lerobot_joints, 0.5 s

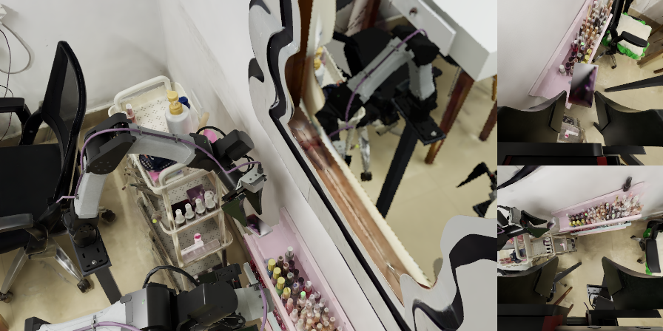R joints -17 61 82 -65 -22 10, 250 -235 416, 75 16 -64, -12 -92 -38, 87. L joints -8 112 76 -16 52 35, 427 45 205, 26 -84 -48, -92 -37 15, 54. Camera 91 -630 1475, 26 53 -81, 90 -44 0
{"right_j1.pos": -17.0, "right_j2.pos": 60.9, "right_j3.pos": 82.0, "right_j4.pos": -64.7, "right_j5.pos": -21.8, "right_j6.pos": 9.6, "right_grip.pos": 100, "left_j1.pos": -8.4, "left_j2.pos": 111.8, "left_j3.pos": 75.9, "left_j4.pos": -15.5, "left_j5.pos": 52.4, "left_j6.pos": 34.9, "left_grip.pos": 62}

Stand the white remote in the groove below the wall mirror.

{"right_j1.pos": -19.4, "right_j2.pos": 44.6, "right_j3.pos": 62.6, "right_j4.pos": -38.8, "right_j5.pos": -34.4, "right_j6.pos": 33.2, "right_grip.pos": 100, "left_j1.pos": -11.1, "left_j2.pos": 98.7, "left_j3.pos": 69.8, "left_j4.pos": -5.5, "left_j5.pos": 65.1, "left_j6.pos": -2.9, "left_grip.pos": 44}
